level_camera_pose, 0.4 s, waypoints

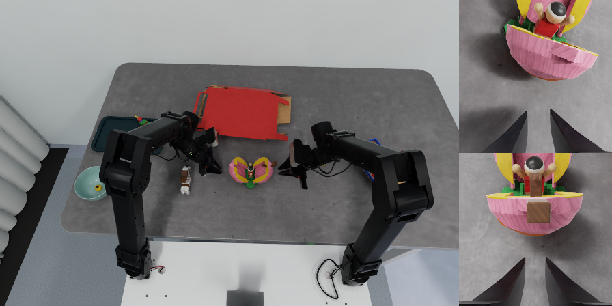R 168 822 441, -70 71 4, 5 0 100, 16. L -46 827 449, 65 74 -20, 11 -35 -93, 17. Camera 872, -1 85 53, 100 1 0
R542706360430571504505500600016 L488707362565574480511465407017

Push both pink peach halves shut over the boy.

R541704359427568501503503600014 L490706362567571479508465407017
